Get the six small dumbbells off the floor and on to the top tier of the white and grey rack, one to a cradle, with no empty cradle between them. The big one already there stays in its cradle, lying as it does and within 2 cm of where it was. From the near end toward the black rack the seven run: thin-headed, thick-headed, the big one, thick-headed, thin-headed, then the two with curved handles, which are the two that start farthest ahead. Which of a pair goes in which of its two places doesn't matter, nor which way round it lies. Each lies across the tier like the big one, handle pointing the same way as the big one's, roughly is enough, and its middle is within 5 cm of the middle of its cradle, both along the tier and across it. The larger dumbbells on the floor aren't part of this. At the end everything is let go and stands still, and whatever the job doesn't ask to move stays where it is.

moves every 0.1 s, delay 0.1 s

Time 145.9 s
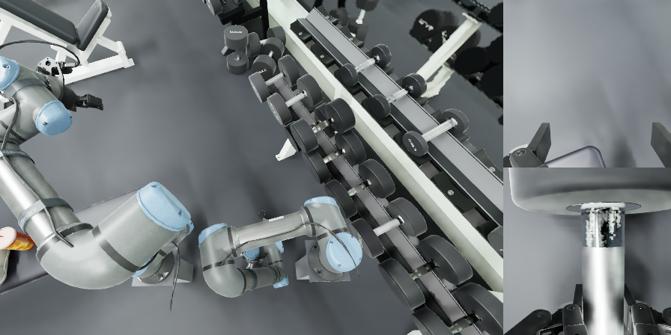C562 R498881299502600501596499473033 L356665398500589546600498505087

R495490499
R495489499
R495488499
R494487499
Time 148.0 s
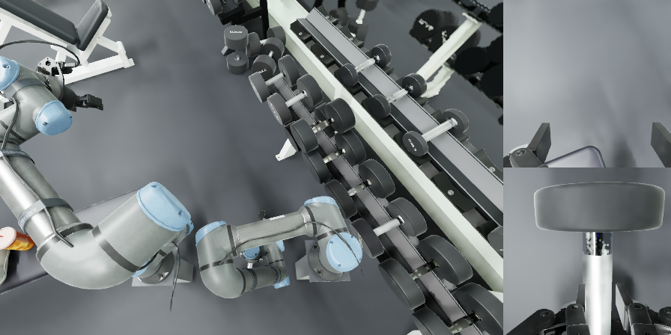C562 R498870298502600501596498473029 L356665398500589546600498505087

R498499496500500501527
R498500494500500501525
R498501493500500500514
R498503493
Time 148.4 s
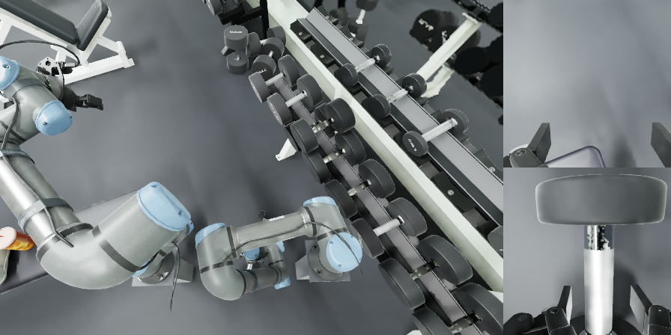C562 R497870296501600501596499473055 L356665398500589546600498505087

R498505494
R499508496
R500509497
R501511499
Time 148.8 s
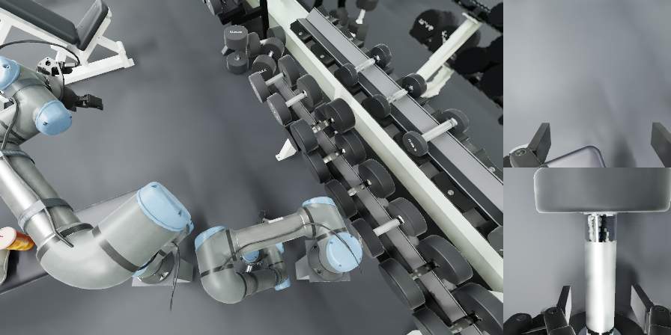C562 R496872295500600501596500473056 L356665398500589546600498505087

R501511499
R501512500
R500511500
R501512500
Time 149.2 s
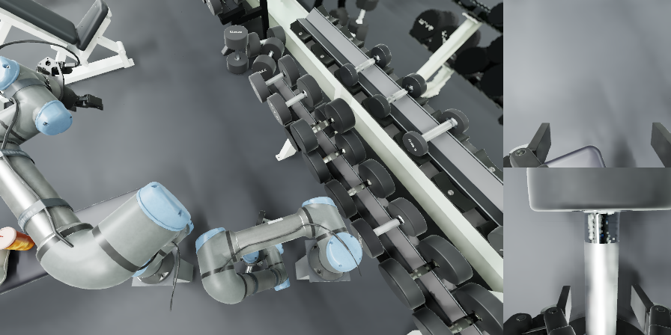C562 R496876294500600501596500473056 L356665398500589546600498505087

R501511500
R501511500500501500483
R500510500500501500483
R501510500500500500484
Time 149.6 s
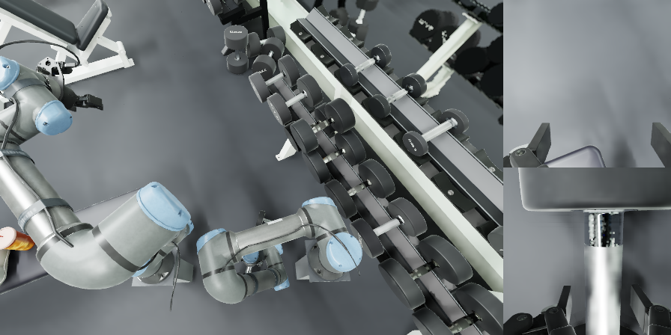C562 R496880294500600501596500473048 L356665398500589546600498505087

R501508500
R501506500
R500505500
R500504500
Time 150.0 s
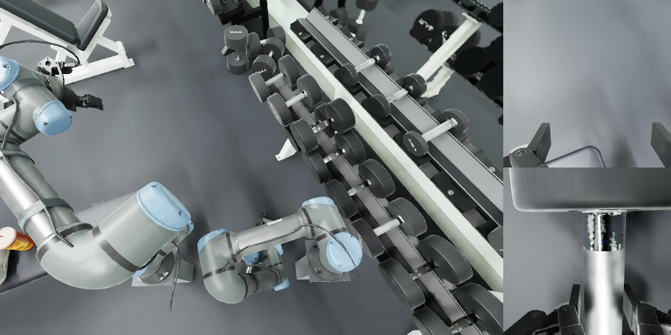C562 R496882294500600501596500473039 L356665398500589546600498505087

R501503500
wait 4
R501502500
R501503500
R501503500
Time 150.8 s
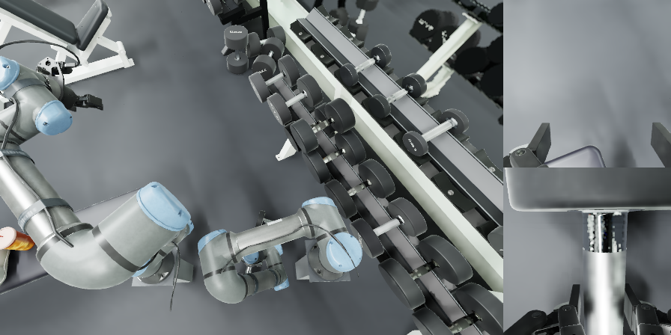C562 R497883294501600501596500473039 L356665398500589546600498505087

R501502499
R501502499
R500503499
R500502500
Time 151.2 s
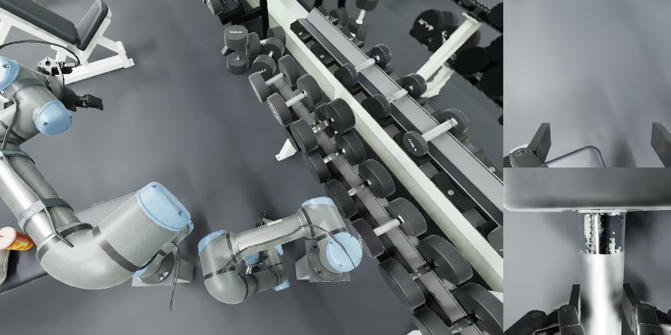C562 R497884294501600501596499473039 L356665398500589546600498505087

hold
hold
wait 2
R500500500500500500490
R500500500500500500490
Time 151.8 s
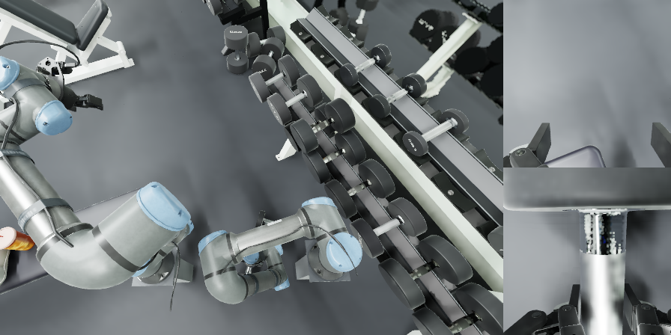C562 R497885294500600501596500473039 L356665398500589546600498505087

R500500500500500500491
hold
hold
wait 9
R501500500500500500467
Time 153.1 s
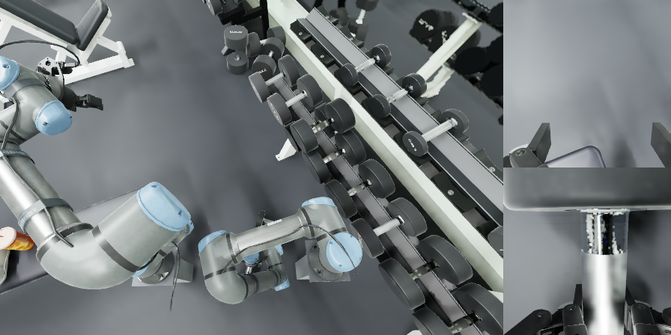C562 R497885294500600501596500473033 L356665398500589546600498505087

hold
hold
hold
hold
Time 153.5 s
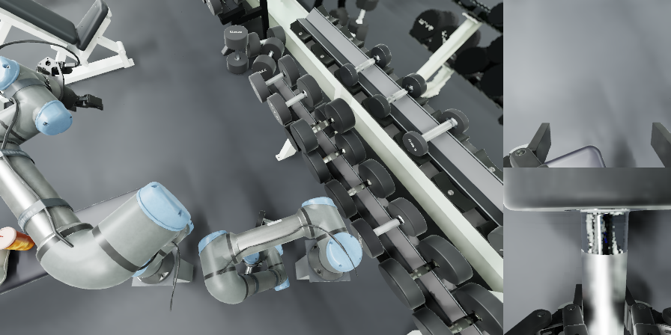C562 R497885294500600501596500473033 L356665398500589546600498505087

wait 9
R500499500
hold
hold
hold
hold
hold
R499499500
R499499500
R500499500
R499499499
R499499499
hold
R499498499
R499498499
R499498499
R498499500
R498499500
R498499499
R498498499
R498498500
R498499500
R498498499
R497498499
R497497499
R497497499
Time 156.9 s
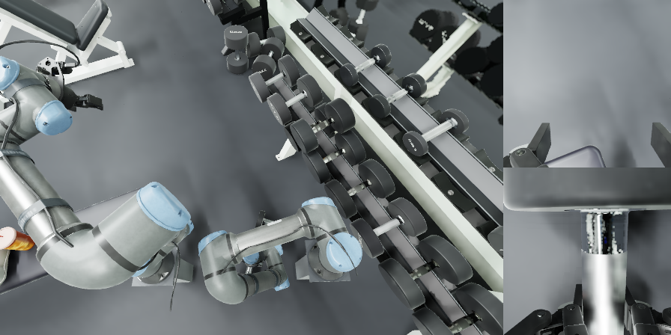C562 R497885294501600501596500473033 L356665398500589546600498505087

R497496499
R495496499
R495495499
R494495499
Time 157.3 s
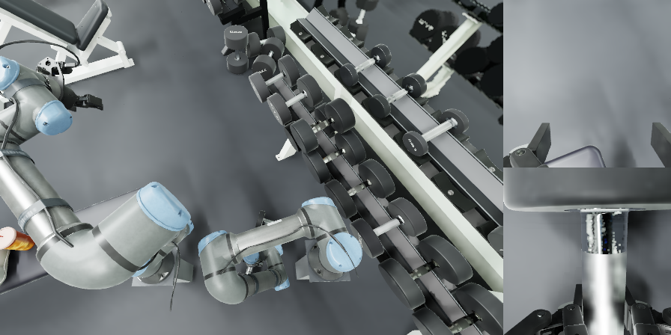C562 R497884294501600501596499473033 L356665398500589546600498505087

R495494499
R495495499
R495494499
R495494499
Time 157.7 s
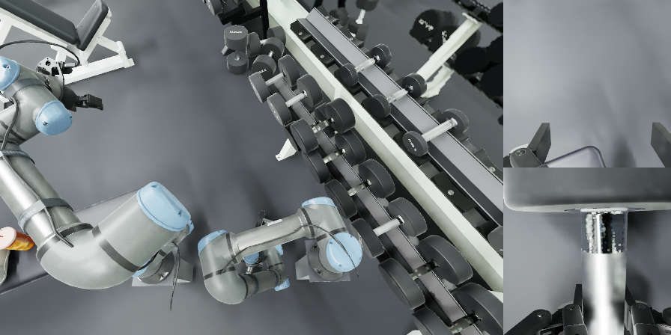C562 R497883294501600501596499473033 L356665398500589546600498505087

R495493499
R495494499
R494493498
R494493498
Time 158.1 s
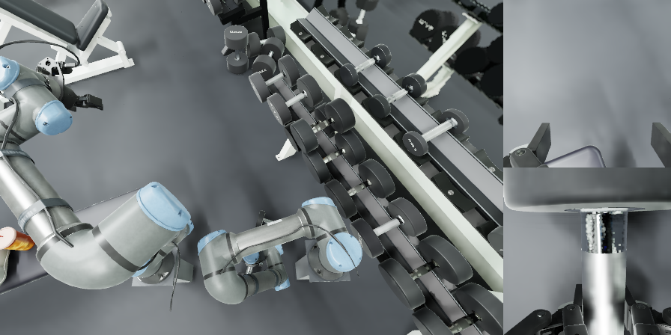C562 R498882294502600501596499473033 L356665398500589546600498505087

R495496499
R494499499
R494500499
R495500499
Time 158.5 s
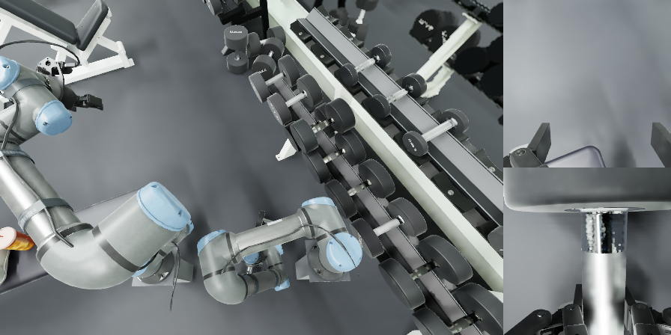C562 R497882294501600501596499473033 L356665398500589546600498505087

R497500500
R496500499
R500500500
R500500500
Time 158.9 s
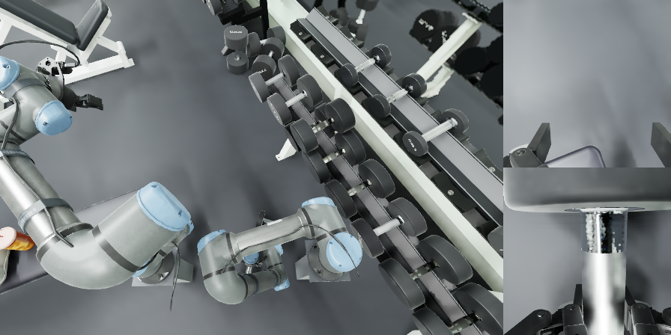C562 R497882294501600501596499473033 L356665398500589546600498505087

hold
R497499499
R496498499
R496498499
R496498499
R496498499
R496498499
R496498499
R496498499
R496498499
R496498499
R496498499
R496498499
R496498499
R496498499
R496498499
R496498499
R496498499
R496498499
R496498499
R496496499
R496494499
R496489499
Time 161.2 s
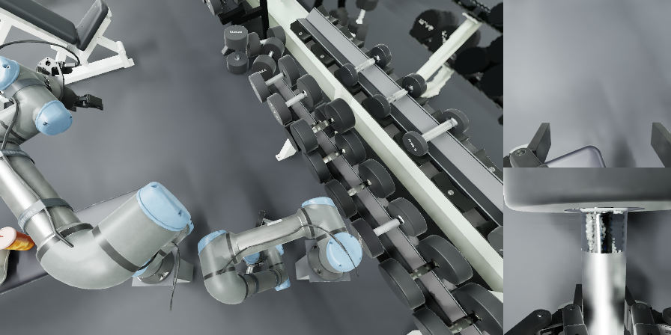C562 R498883294501600501596499473033 L356665398500589546600498505087

R494485498
R494478498
R494475498
R494469499
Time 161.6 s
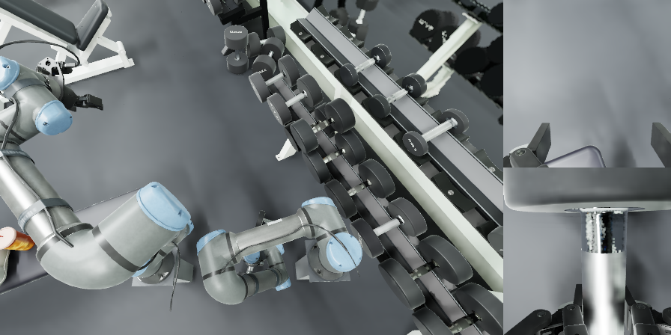C562 R498878294502600501596499473033 L356665398500589546600498505087

R494467499
R494460499500500501490
R494458499
R492452501499501500490
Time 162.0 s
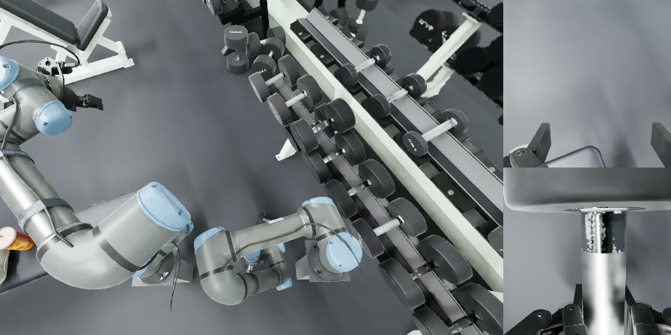C562 R498866294502600501596499473033 L356665398500589546600498505087

R490451504
R489448510498502499490
R489449513497503499490
R491450519496504499490
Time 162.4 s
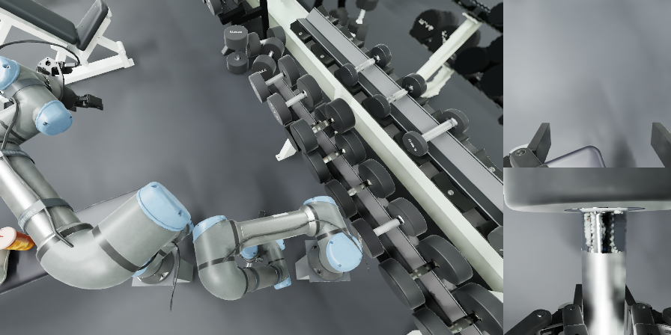C562 R496850296504600500596496472033 L356665398500589546600498505087

R492451520496505500490
R495452524496505500490
R497452524496505499490
R500453526496505499490
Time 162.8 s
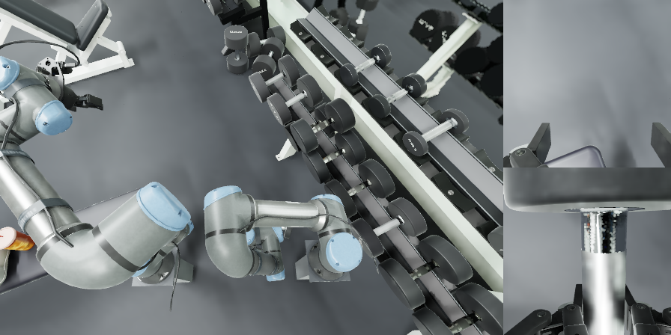C562 R495833304506600495594493466033 L356665398500589546600498505087

R501454526496505500490
R504454526496505500490
R505454526496505500490
R508454524497506500490
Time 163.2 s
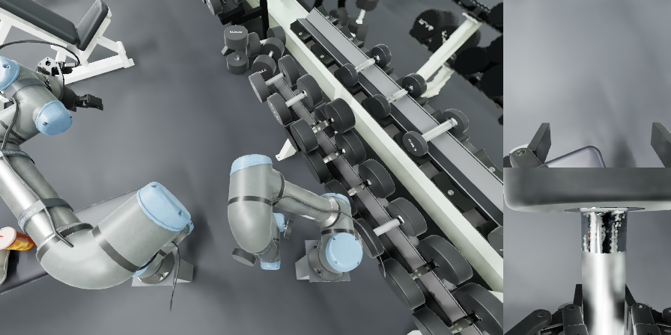C562 R498817313508599489591488461033 L356665398500589546600498505087

R508454524498506501490
R510453521499506500490
R510452521500505500490
R511452519501505500490
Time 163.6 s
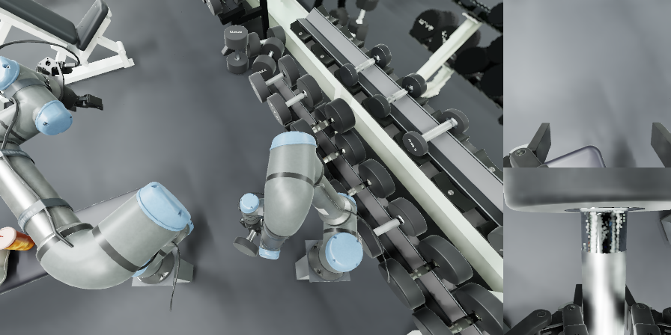C562 R502802321509599486588486455033 L356665398500589546600498505087

R511452519502505500490
R512452517503506500490
R513452517503506500490
R516453517503506501490
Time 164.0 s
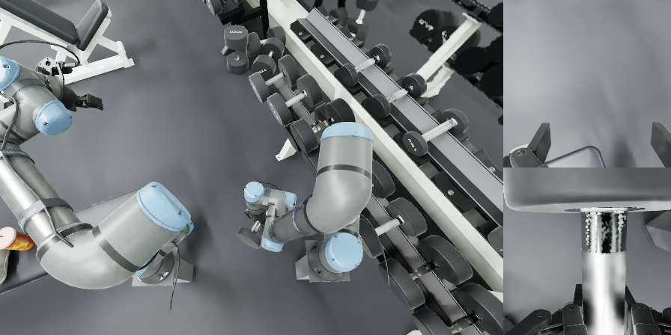C562 R509784328510599488584485448033 L356665398500589546600498505087

R519455518503506500490
R520456517503506501490
R523457517503506501490
R523456516502506502490
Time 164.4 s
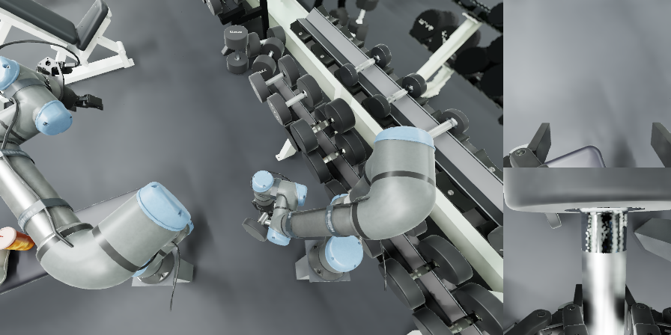C562 R517771333511599490580485442033 L356665398500589546600498505087

R524457517503506501490
R524458516503506501490
R524458516503506502490
R521463513502505502490
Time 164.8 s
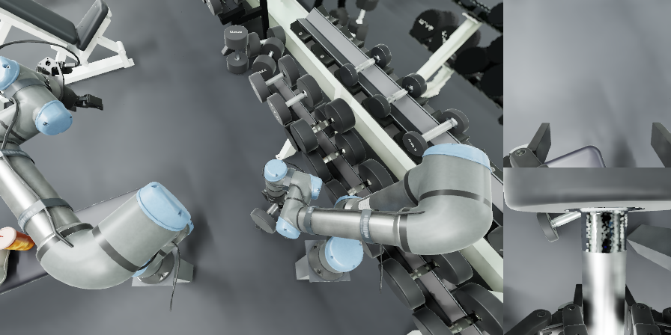C562 R527757337510599491576487436033 L356665398500589546600498505087

R517467512502505502490
R510477509502503501490
R506482508502502502490
R500491504
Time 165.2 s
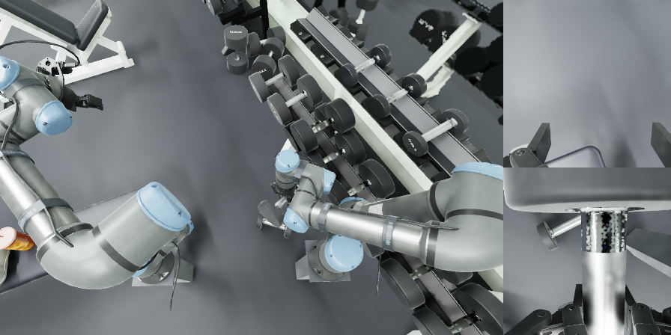C562 R534747341510599492572488432033 L356665398500589546600498505087

R498496504
R496500503
R496500503
R498499502
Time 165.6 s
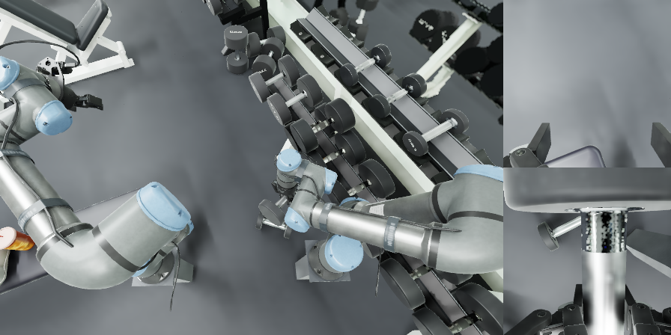C562 R534747341509599493572488432033 L356665398500589546600498505087

R497498502
R497498502
R500500500500500500490
hold
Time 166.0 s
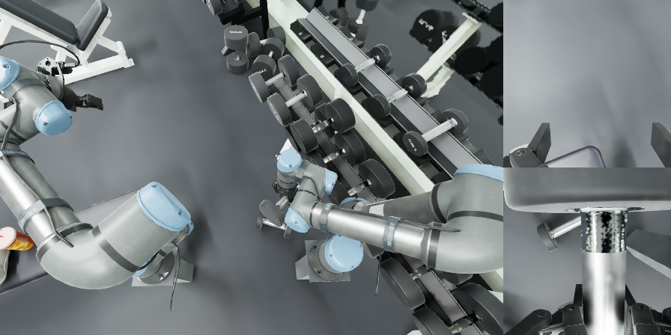C562 R535748341509599492572488432033 L356665398500589546600498505087

hold
R497497502
R496497502
R496497502
R496497502
R496497502
R496497502
R497497502
R497497502
R497497502
R496496502
R496496502
R496496502
R496496502
R496496502
R496496502
R496496502
R496496502
R496496502
R496496502
R498494503
R500492504
R504486507
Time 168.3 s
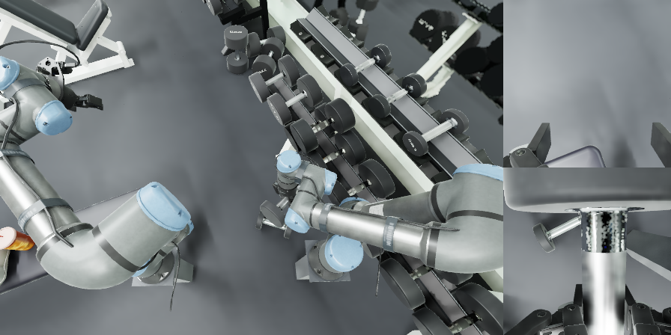C562 R536748340511599492572486432033 L356665398500589546600498505087

R506482509
R511475510
R514471510501501502490
R520464511502502502490
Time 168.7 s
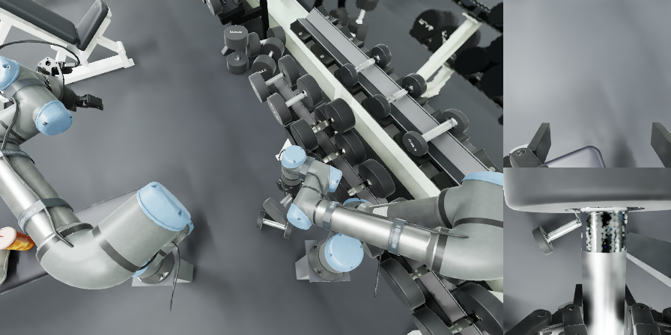C562 R540743342511599491572486432033 L356665398500589546600498505087

R523460512502503503490
R529455512502504503490
R532451513503505503490
R536450513503506502490
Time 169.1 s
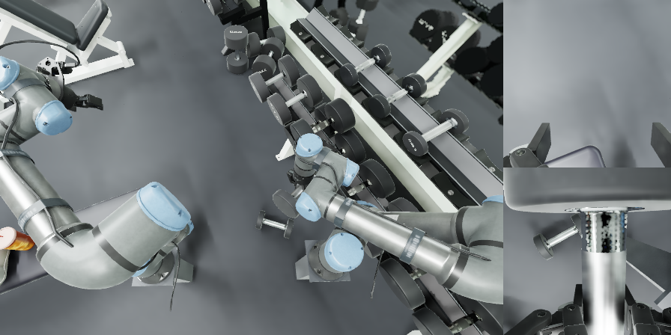C562 R550730345509599492569488429033 L356665398500589546600498505087

R538451514504506502490
R541454514503506502490
R543455513504506502490
R546457511504506502490
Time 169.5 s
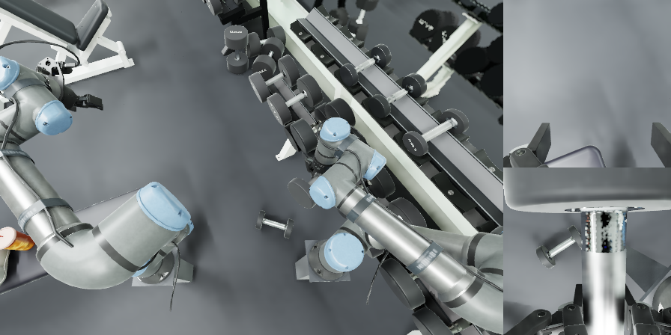C562 R564715349507600493564490424033 L356665398500589546600498505087

R548458509505506502490
R550460504505505501490
R550461501505504500490
R550461496504503500490
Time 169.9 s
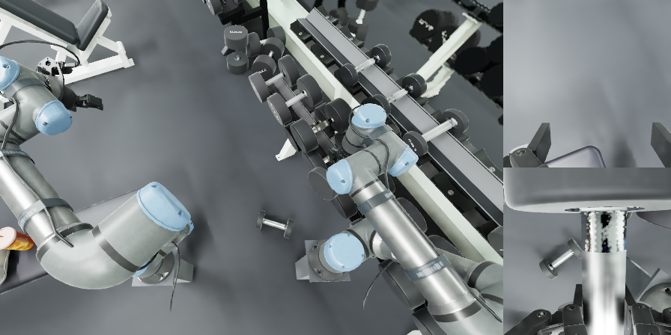C562 R581702351506600496559494419033 L356665398500589546600498505087

R550461495504504500490
R550460492505504500490
R549461491505504499490
R549460489505503498490
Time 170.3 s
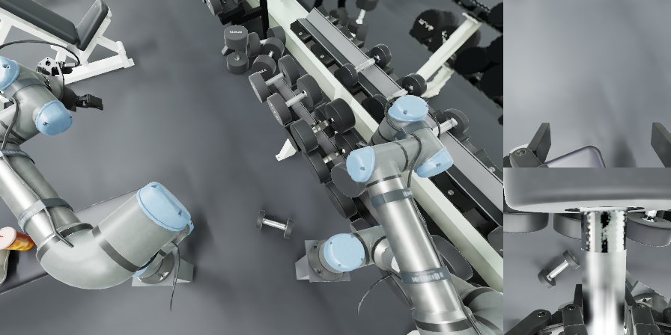C562 R599690348506600499555496416033 L356665398500589546600498505087

R549461489504503498490
R550461490504503497490
R551461491504503497490
R551460493504502497490
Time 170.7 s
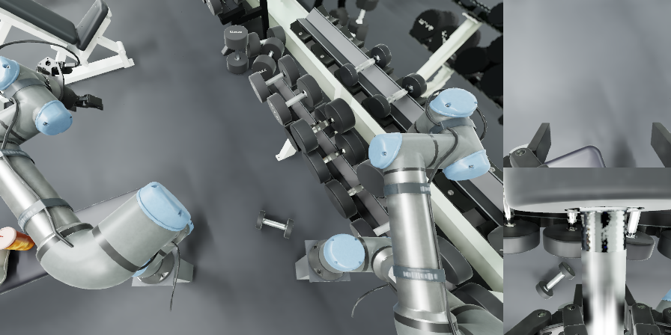C562 R617678344508600502552497414033 L356665398500589546600498505087

R551460493504502497490
R551461496504502497490
R552461497504503497490
R553460499503502497490
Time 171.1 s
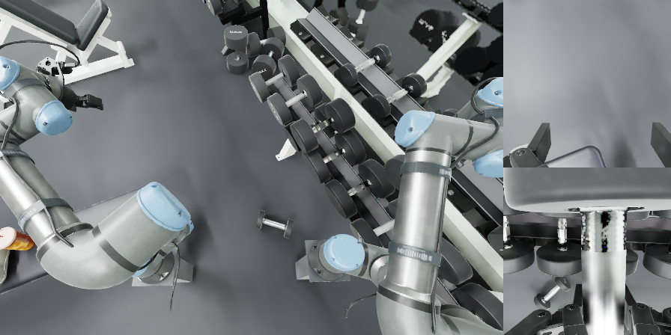C562 R634666341511599504549498413033 L356665398500589546600498505087

R552459501504502496490
R551460501503501496490
R550462500503502496490
R545465501503501496490
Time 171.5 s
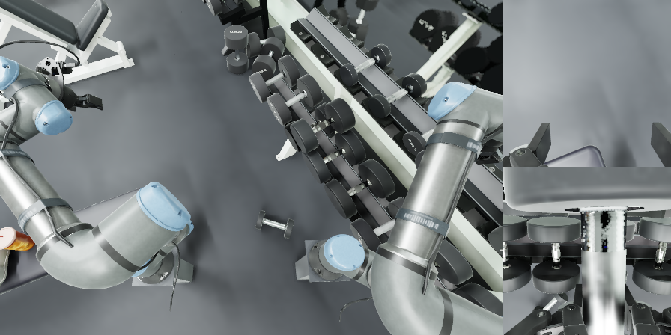C562 R652654341514599506547498412033 L356665398500589546600498505087

R537470500503501497490
R523480500503500497490
R513487500502500498490
R504494500
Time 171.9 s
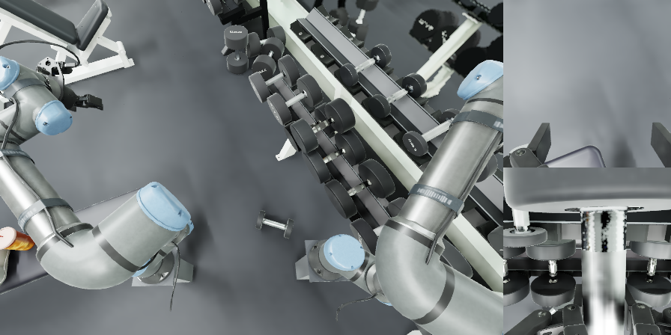C562 R664647341516598507547499411033 L356665398500589546600498505087

R505493500
R504494500
R505494500502501498490
R505493501503500498490
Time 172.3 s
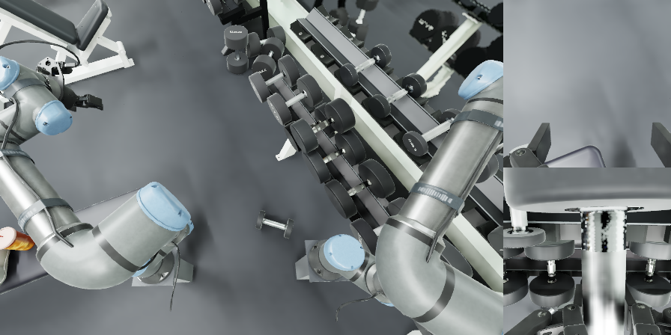C562 R665647341516598507547498412033 L356665398500589546600498505087

R505494501503500498490
R505495501
R503496501
R503497500
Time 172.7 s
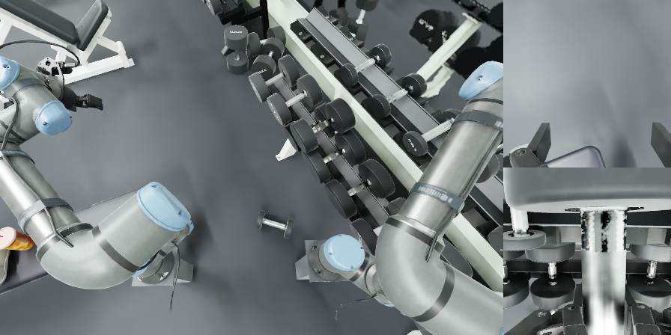C562 R666647341516598508547499412033 L356665398500589546600498505087

R502498500
R502496500
R501494500
R501493500
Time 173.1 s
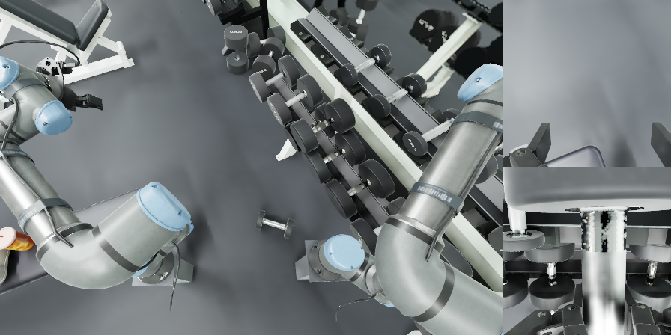C562 R666649341516598507547499412033 L356665398500589546600498505087

R501494500
R502494501
R500500500500500500490
R500500500
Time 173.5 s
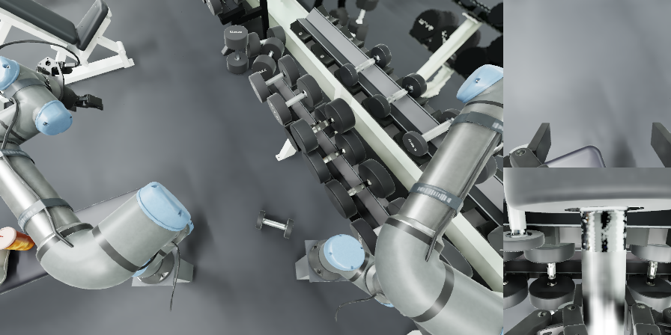C562 R666649341516598507547499412033 L356665398500589546600498505087

hold
R501495500
R501493501
R501493501
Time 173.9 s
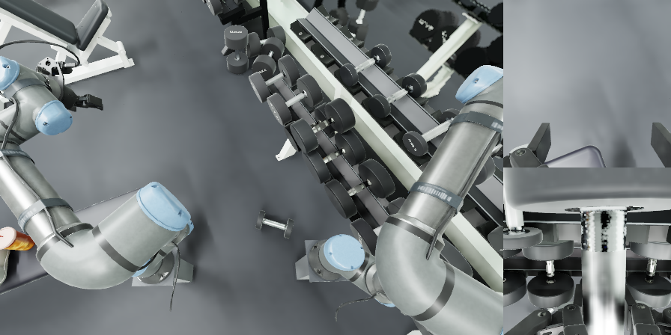C562 R666651341515599506547498412033 L356665398500589546600498505087

R501493501
R501493501
R501493501
R502493501
R502493500
R502493500
R501493500
R501493501
R501493501
R501492501
R501492501
R501492501
R502492501
R502492501
R502492501
R501492501
R504495500
R506497500502500498490
R513504500503500497490
R517510501503500497490
R526519500503501496490
R530523501503501496490
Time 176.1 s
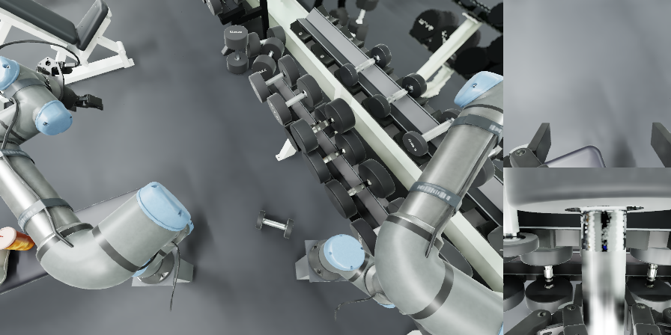C562 R670656341516598507547499412033 L356665398500589546600498505087

R536529500504501495490
R539531501505501494490
R540532501505501494490
R540530501504501494490
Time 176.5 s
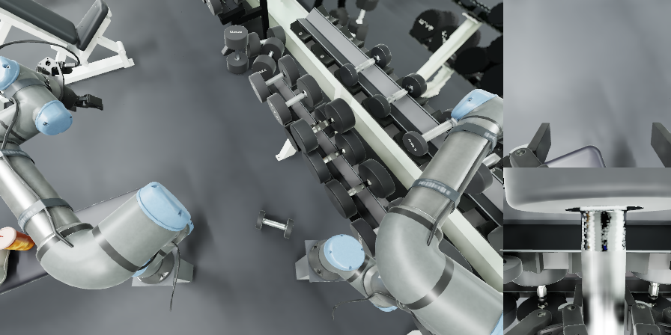C562 R682669341520598510545499411033 L356665398500589546600498505087

R537526501504501494490
R535523502504501494490
R530518503504500495490
R527515503503500496490
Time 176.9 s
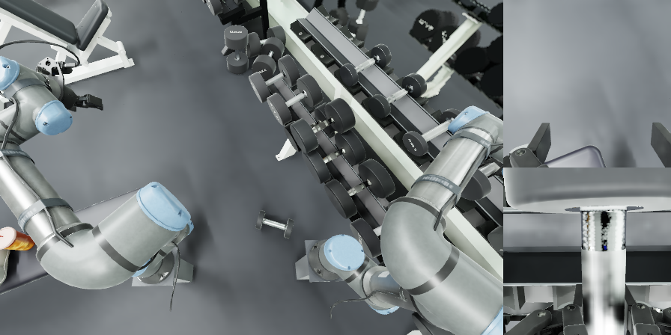C562 R696682342525596513545500410033 L356665398500589546600498505087

R519511503502500497490
R515509503502501496490
R509504503502500497490
R508500502502500497490
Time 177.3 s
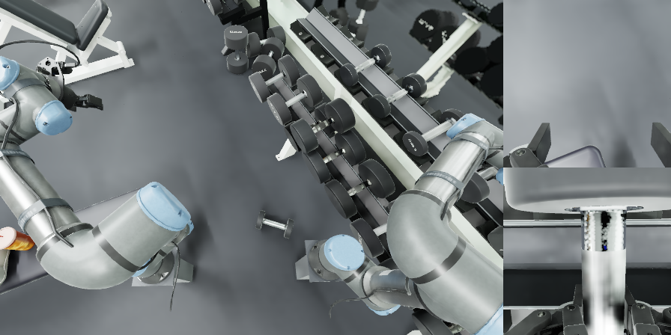C562 R700688342526596513545500410033 L356665398500589546600498505087

R506494502
R505492502502500497490
R504491501502500497490
R504490501502500497490
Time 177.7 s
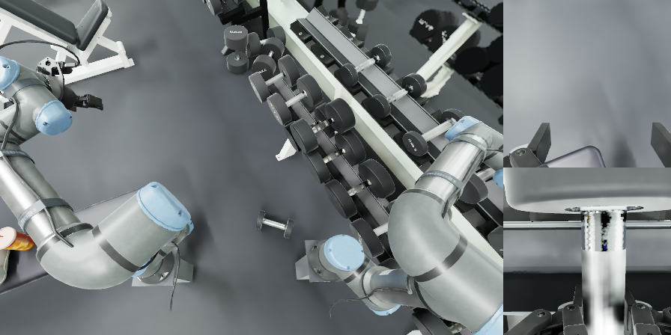C562 R701690342526596513545500411033 L356665398500589546600498505087

R503489501
R503489501
R503489501
R503489501
R504488502502501498490
R504488502502501498490
R504489502502501497490
R505492502502500497490
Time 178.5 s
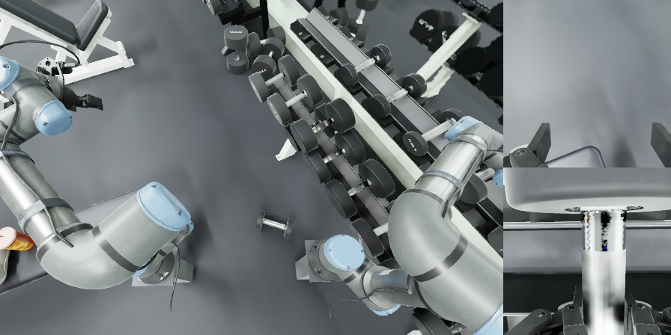C562 R701690342526596513544500410033 L356665398500589546600498505087

R507497504502500497490
R508499507502500497490
R508503506501500497490
R508503505501500497490
